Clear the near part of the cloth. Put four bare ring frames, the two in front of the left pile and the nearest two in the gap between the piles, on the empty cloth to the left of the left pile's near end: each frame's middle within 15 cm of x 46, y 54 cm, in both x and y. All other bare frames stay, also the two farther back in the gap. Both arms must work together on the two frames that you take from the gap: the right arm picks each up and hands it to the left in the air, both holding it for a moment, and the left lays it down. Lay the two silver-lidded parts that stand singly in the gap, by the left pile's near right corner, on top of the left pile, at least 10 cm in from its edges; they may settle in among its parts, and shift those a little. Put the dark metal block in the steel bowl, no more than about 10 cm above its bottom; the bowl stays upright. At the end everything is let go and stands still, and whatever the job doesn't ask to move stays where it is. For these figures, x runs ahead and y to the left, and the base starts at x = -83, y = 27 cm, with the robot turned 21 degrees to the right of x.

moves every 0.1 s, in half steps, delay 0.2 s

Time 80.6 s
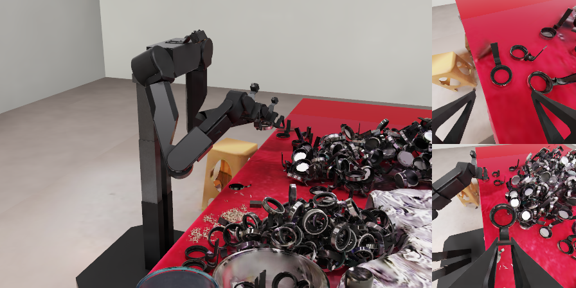C520 R540641699545564563581500442021e468655627 L576688830556563554569500428099e476673797

R495508498
R497504497
hold
hold
hold
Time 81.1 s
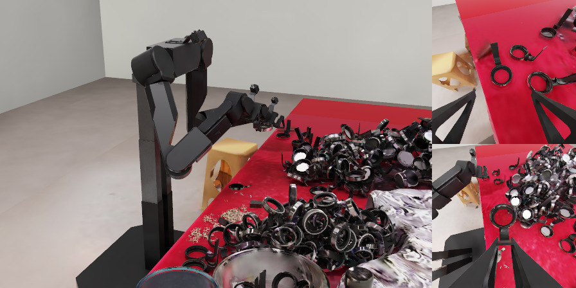C520 R539642699544564562581500442021e467655627 L576688830556563554569500428099e476673798

L513492484497508499500e504500505
L548460441493526492500e522496517
L587416374487550483500e544492530
L604364314488574475500e567484547
L590328260488594470500e587476554
L535320223493612475500e594468556
